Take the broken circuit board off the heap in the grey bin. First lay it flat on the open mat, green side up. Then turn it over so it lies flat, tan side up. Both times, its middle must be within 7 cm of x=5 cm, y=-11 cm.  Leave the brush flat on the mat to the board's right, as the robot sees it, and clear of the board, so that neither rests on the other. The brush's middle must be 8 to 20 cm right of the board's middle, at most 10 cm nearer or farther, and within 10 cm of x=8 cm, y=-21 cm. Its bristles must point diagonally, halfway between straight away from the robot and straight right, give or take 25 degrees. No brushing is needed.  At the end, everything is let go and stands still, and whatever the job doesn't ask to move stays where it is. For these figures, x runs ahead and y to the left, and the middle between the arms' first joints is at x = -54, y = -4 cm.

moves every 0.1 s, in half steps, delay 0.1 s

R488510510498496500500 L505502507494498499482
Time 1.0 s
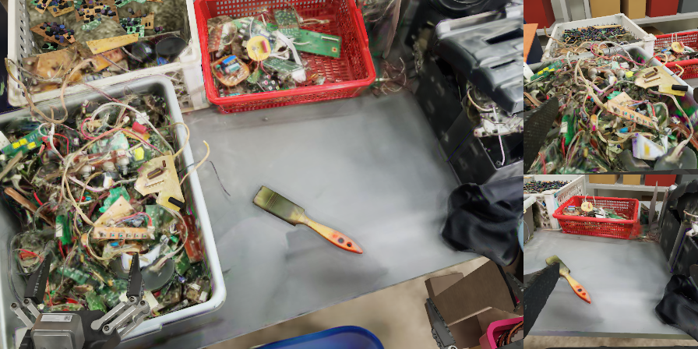C567 R560658283471527592595497531101e606635127 L451658293499525597600499501101e457651131

R474522522496492497500 L508504513490496498482
R456536538494488497500e530530567 L518496525486492498486e483510544
R444548548492484497500e531536586 L523500532480490497500e478512561
R432558560489480494500 L534496542476492498500
R425564567489480494500 L535496546474490496500
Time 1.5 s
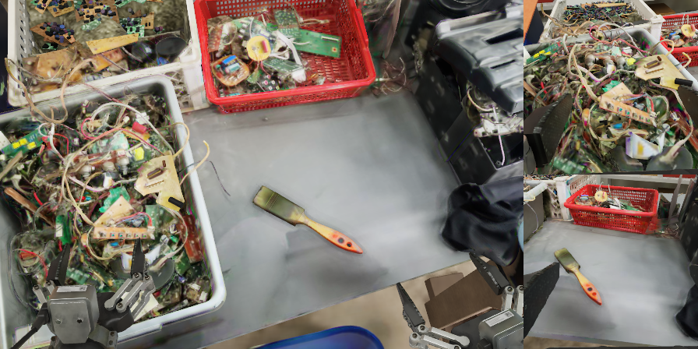C567 R551666291463533587591496540101e610641140 L453661298493540591600498509083e453651141

R422562571490478496500 L537494550475488494500
R423568569488478496500 L529510545467490503500e319428662
R426570572487480494500 L535512548463490502500e380426676
R424568571489478494500 L529506549465488503500e439434671
R433560565491480495500 L523496548473490502500
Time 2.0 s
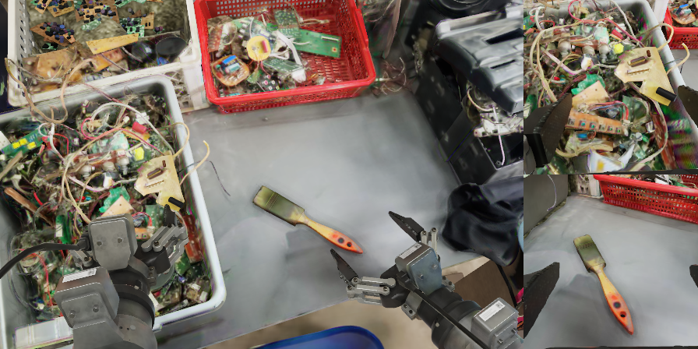C567 R531682308449543574582498557101e608650168 L461663307486563576598496521083e430643172

R445556556491484495500 L522498542480492501500
R455544544493488495500 L517502533482492499500e510468580
R462536535492490497500 L512502526486494500500e504468567
R475526520494492497500e497494544 L503498519492496501500
R486516514e501494531 L502502510
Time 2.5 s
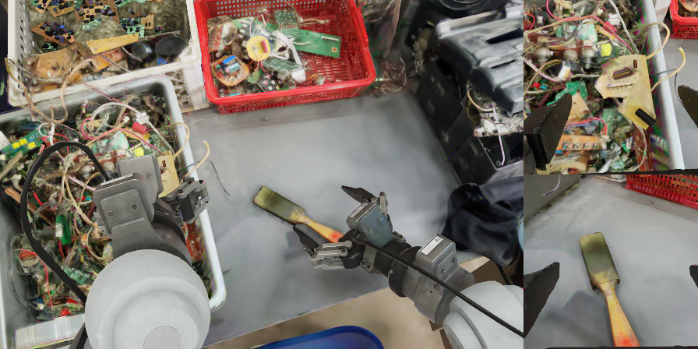C567 R519692320442549565574500567101e603651188 L466663315482575563596500528083e429635195

R495510505 L501502504e487480516
R498506500 Le484482514
L496498501
hold
hold
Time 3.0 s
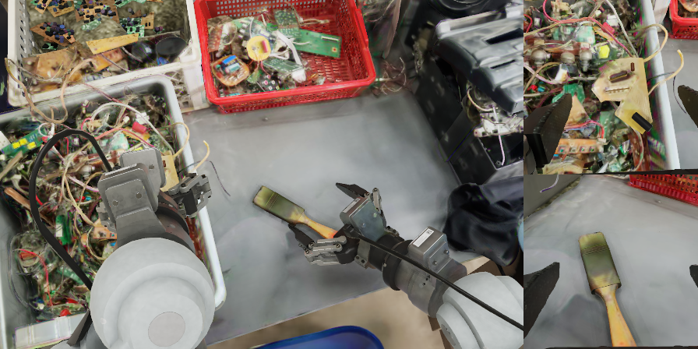C567 R518694321441550564573499568101e602651192 L466663316481576562596500529083e428632198

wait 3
R493508509
R485516516
R478528525500498500500
R473538528
R481542521
R486538512
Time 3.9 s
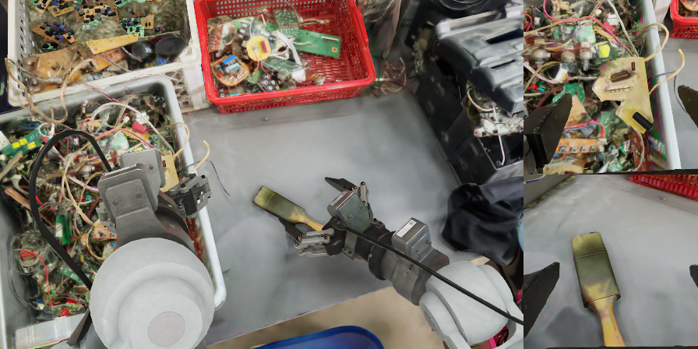C567 R514699326441550564573499568101e599651197 L466663316481576562596500529083e428632198

R495528505e500496516
R495516503e506494513
R498506502
hold
hold
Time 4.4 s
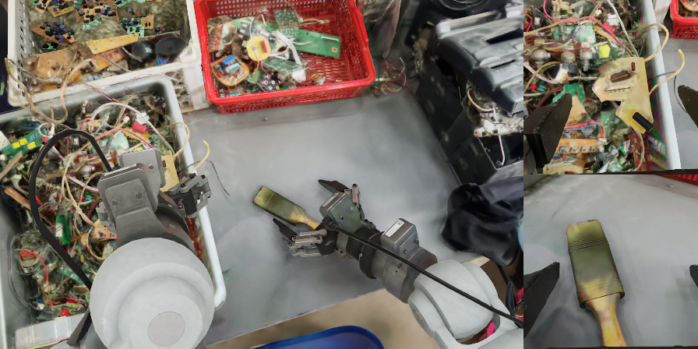C567 R512704327441550563573500569101e598650200 L466663316481576562596500529083e428632198

hold
R500500500500500500460
R500500500500500500460
R500500500500500500460
R500500500500500500460
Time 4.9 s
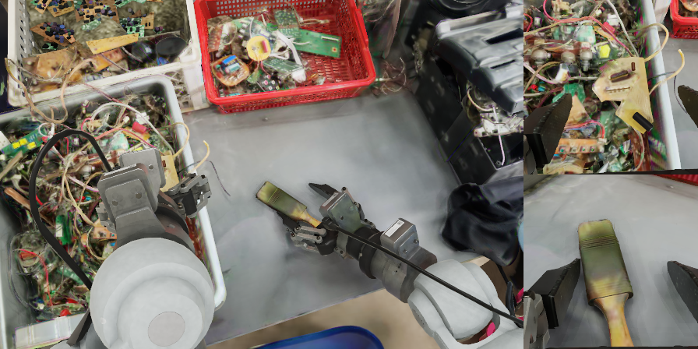C567 R512704327441550563573500569066e598650200 L466663316481576562596500529083e428632198

R500500500500500500460
R500500500500500500469
R502502500500500500483
R502502500500500500483
R500502500500500500483
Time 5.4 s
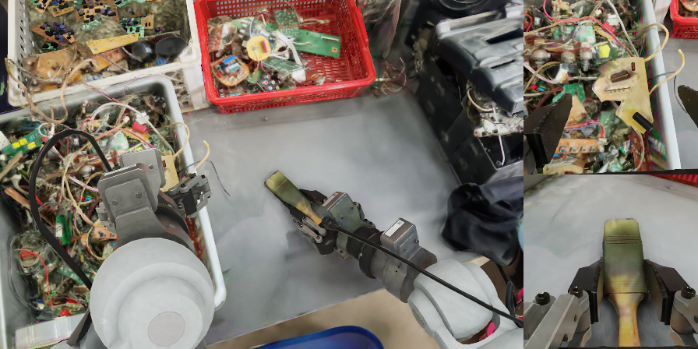C567 R512704327441550563573500569034e597650199 L466663316481576562596500529083e428632198

hold
R508482503500506500490
R513464506500512500490
R525452510502524502490 Le476472514
R532448515502534502490 Le467462519
R538464514501542504490 L495496503
R544470519501548504490e463514466
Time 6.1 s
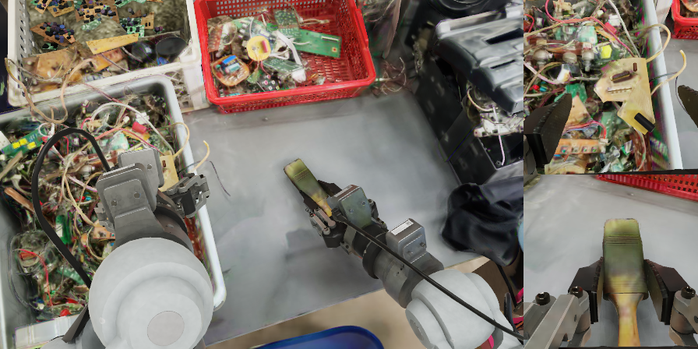C567 R520698330456551574586499552034e594652193 L466663316481576562596500529083e424628200

R550486518500550502490e461510478 Le473462518
R546486519502548500490 Le462450521
R542490517502548502490 L492498501
R550494520502550502490e443504505
R555500521500550502490e450498521 L500510502498498500500e477460519
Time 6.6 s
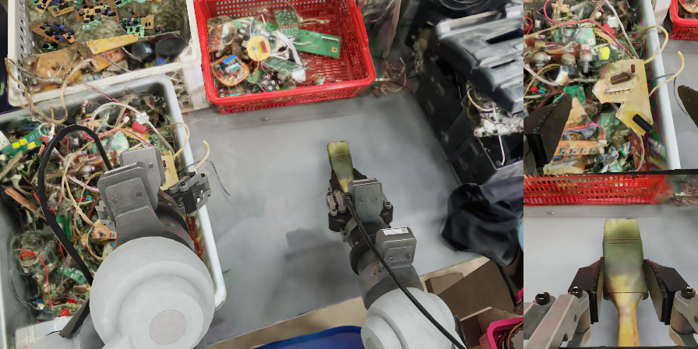C567 R534695335493550586600499508034e580655188 L466663316481576563596500528083e421623202

R549498522500548500490 L497516508e474452522
R545502521502550502490 L487520516
R551506522502550502490e469482568 L485530518
R545514521500544500490e490478579 L487534518
R535512522500536498490 L489534517e494478515
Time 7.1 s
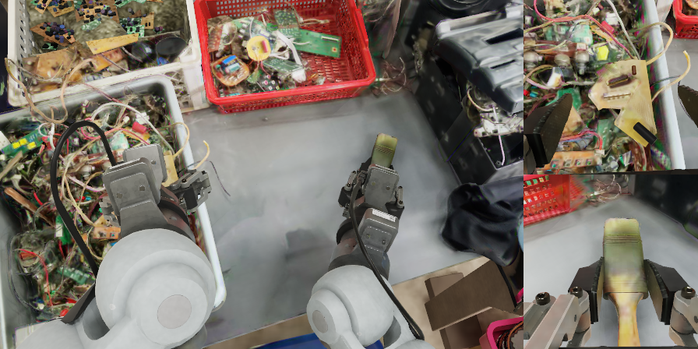C567 R549696339532550580593500463034e569653198 L466668320481576562596500529083e419619204

R524528516500526498490 L490530511e490474515
R513542510500516500490e494480550 L486522510
R508538503498508500490 L489512506
R508522503 L491508505
R502506502 L493502503
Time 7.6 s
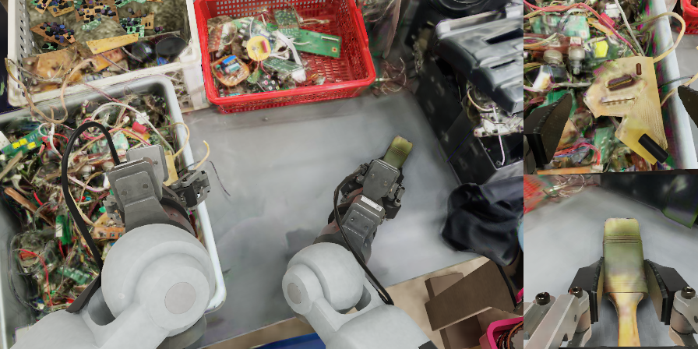C567 R554704341546550573585500447034e567649210 L465673322481576562596501529083e419617206

Re508494513 L494502501e493482509
Re508494513 L494500501e491482507
R496498501 L492498501
L492498501
L492500499
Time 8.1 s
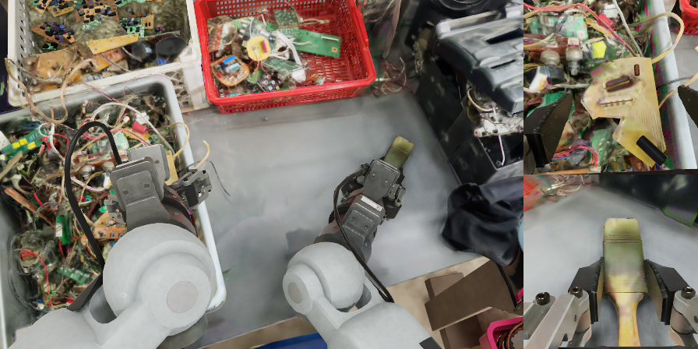C567 R554704341546550573585500447034e568648212 L465674322481576562596500529083e418616207

L494500499
hold
hold
hold
hold
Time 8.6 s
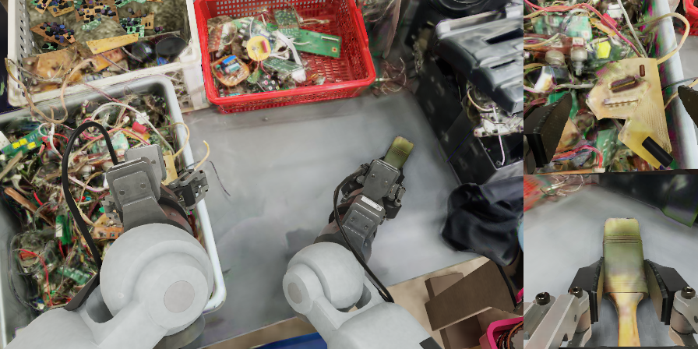C567 R554704341546550573585500447034e568648212 L464674322481576562596501529083e418615207

hold
R500500502500502500525 L502500500500498500462
R500500502500502500525 L502500500500498500462
R500500500500500500520 L502500500500500500472
R502502498500500500506 L498500500500500500485
L498500500500500500485
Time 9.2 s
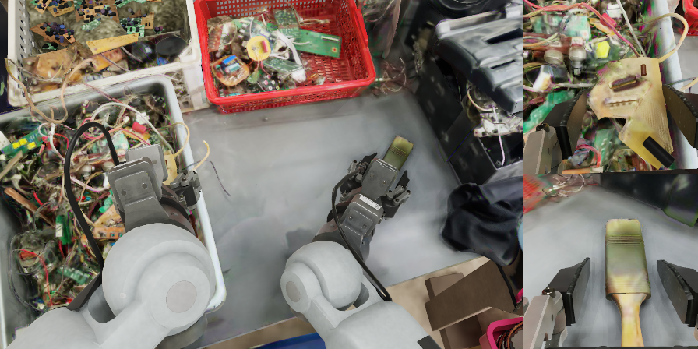C567 R554704342546550573584500446057e568648212 L464674322480576562595500530061e418615207

L500500500500500500485
hold
R497482493502500502500 L500478500501500494490
R490464484501498504500 L500458500502502490490
R478436472502496512500 L501422504505502481490
R471416465505494519500e560512477 L507404505508502473490
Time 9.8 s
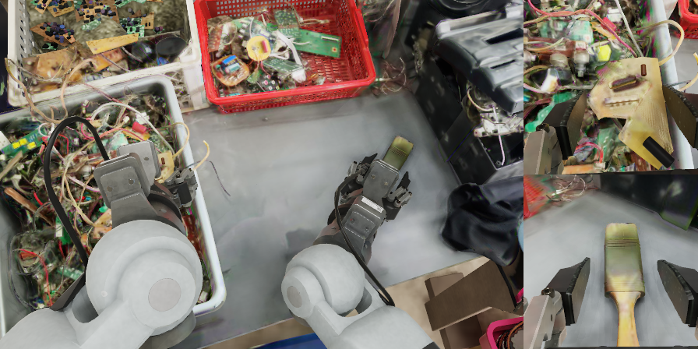C567 R553700339545551573585502447057e570649209 L465669321485577562596495529061e415614205

R458408459511488534500e578512467 L518412503512504461490
R442408455514482543500 L533436495512506451490
R436422446513482549500 L536464487510504449490
R443426449512482550500e569506446 L540476488510504449490
R453434450512484550500e576500451 L543488486510504449490
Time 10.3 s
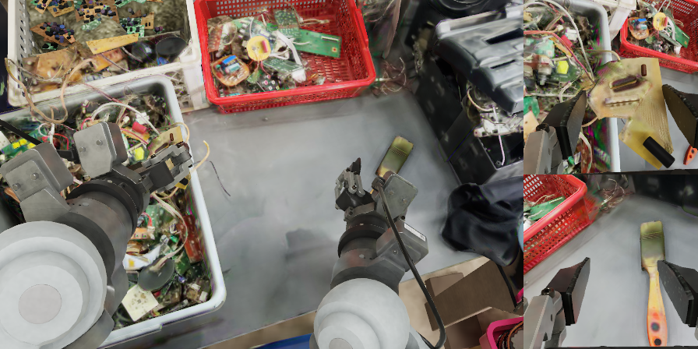C567 R540682328517556581584535459057e585653197 L473652321518571568587456523061e407612195

R451434452515482549500 L541492486510504449490
R445442449513482549500 L541498484510504449490
R455444451511484546500 L541500486508504449490
R455446451511484548500e545494444 L539506486508504449490
R457446451511484548500e545490444 L536506487508504449490
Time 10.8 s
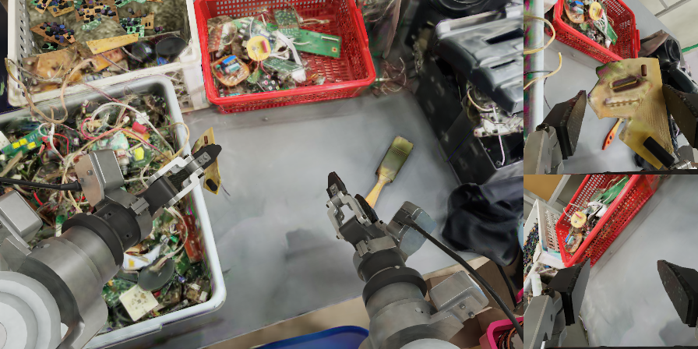C567 R526667316479546586565572477057e598653183 L486648318551547572557419512061e405618182

R457450453511484546500 L538508488508504449490
R455450453511484548500 L540506488508504449490
R457452451509484546500 L536508487505504454490
R457454453509484546500 L530510490504502460490
R460458457508486542500 L521506495505502468490e534536491
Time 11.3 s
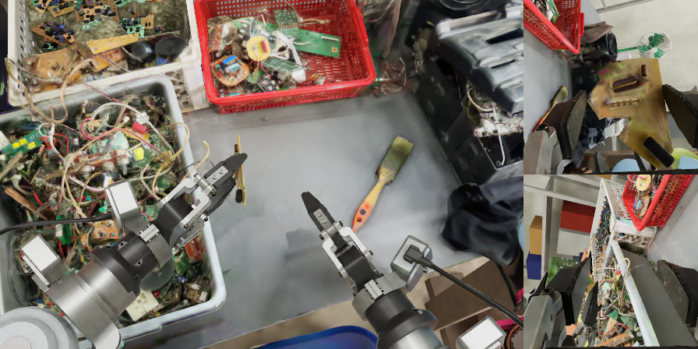C567 R513654304450521584529595493057e605651170 L496646315568514572517402502061e411628176

R467468465507488535500 L517508495502502476490
R474478472506490527500e506496487 L508506499500500484490
R481486479503492523500e509496495 L506504499502500490490
R486492484502494514500
R489498490501498506500
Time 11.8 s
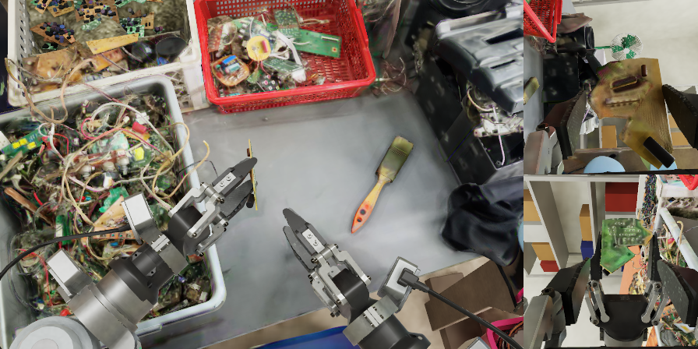C567 R506645297439501579502600501057e605650164 L500646314571500571501400500061e416633175

R495502495
R496502497 Le493494503
Le493494503
hold
hold
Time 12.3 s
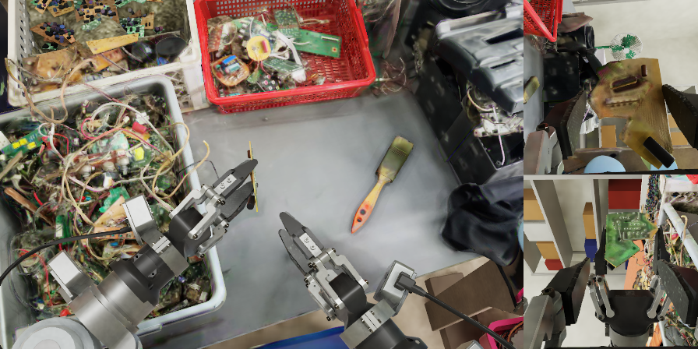C567 R505645296439500579501600501057e605651164 L500647313571500571500400500061e416633175

hold
R486502514
R473502530
R465498541
R465500543
R475500533e496504550
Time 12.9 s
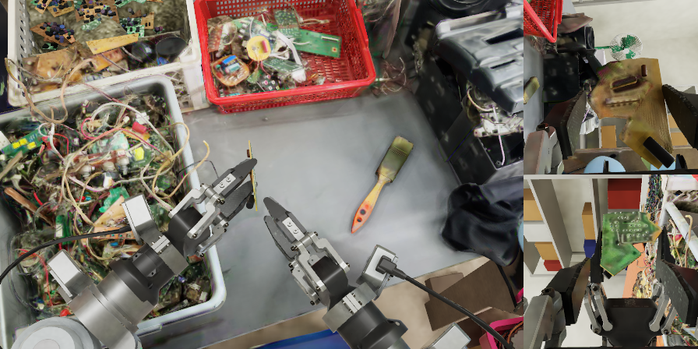C567 R499646301439500579500600501057e601652169 L500647314570500571500400500061e416632176

R484500522e510498542
R493500509
R496500501
R500500500
hold
